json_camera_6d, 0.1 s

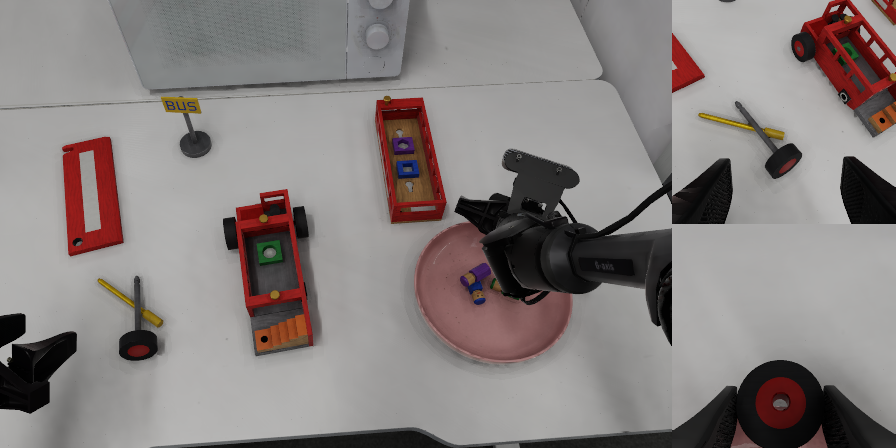R 250 -10 736, 33 -18 93, 90 37 -25, 46. L -293 110 540, 36 -20 91, 92 22 -31, 59. Camera 693, 0 -53 -85
{"right": {"position": [0.250, -0.010, 0.736], "rotation": [0.300, -0.912, -0.281, 0.896, 0.370, -0.245], "gripper": 0.046}, "left": {"position": [-0.293, 0.110, 0.540], "rotation": [0.142, -0.954, -0.263, 0.923, 0.223, -0.315], "gripper": 0.059}}

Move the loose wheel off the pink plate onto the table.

{"right": {"position": [0.273, -0.028, 0.752], "rotation": [0.331, -0.895, -0.300, 0.877, 0.409, -0.251], "gripper": 0.040}, "left": {"position": [-0.293, 0.110, 0.540], "rotation": [0.141, -0.954, -0.263, 0.923, 0.223, -0.315], "gripper": 0.060}}
